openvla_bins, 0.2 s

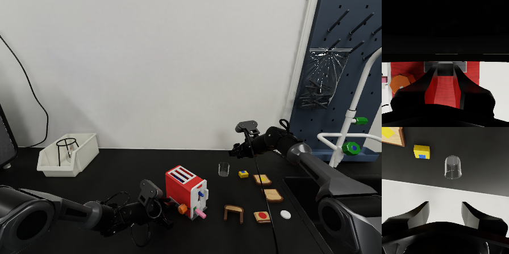R 196 99 725, -26 31 92, -94 13 -31, 54. L -74 273 647, 66 7 75, -71 -28 65, 20. Camera 531, 0 -92 -39

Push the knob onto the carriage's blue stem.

141 138 144 125 137 131 157 128 128 128 128 128 128 0
